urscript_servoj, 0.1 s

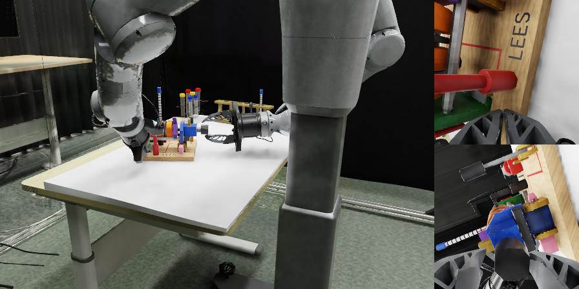R joints -117 -60 75 -79 123 26 35, 335 -195 82, 89 46 -7, -24 32 -92, 41. L joints 35 -73 9 -54 21 -18 -14, 475 -69 26, 23 -65 -73, -46 58 -67, 0. Camera -139 736 389, 41 -85 -32, -90 -43 0
servoj([-2.0334, -1.0496, 1.3132, -1.3708, 2.1525, 0.4533, 0.6129]) # right
rq_move(124) # right
servoj([0.6084, -1.2752, 0.1623, -0.9371, 0.3601, -0.3068, -0.2438]) # left
rq_move(255) # left

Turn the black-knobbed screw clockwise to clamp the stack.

servoj([-2.0352, -1.0404, 1.3101, -1.3739, 1.8402, 0.2001, 0.7177]) # right
rq_move(122) # right
servoj([0.6089, -1.2751, 0.1655, -0.9368, 0.3588, -0.3067, -0.2530]) # left
